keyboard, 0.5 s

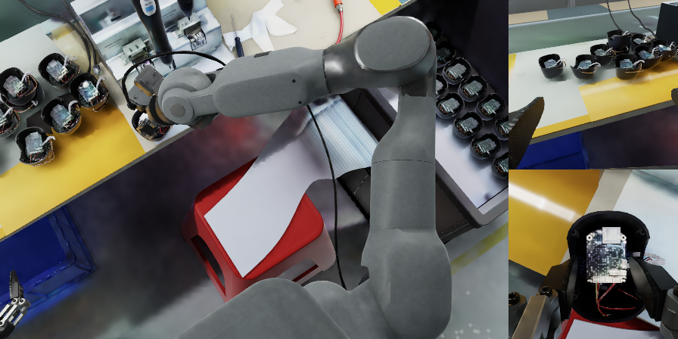R -235 1042 455, -37 90 22, 54 1 84, 47. L -484 914 98, -29 28 92, 95 -1 30, 100. Camera 1089, 0 95 31, 100 0 0

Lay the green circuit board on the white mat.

R> a1 f11 x1
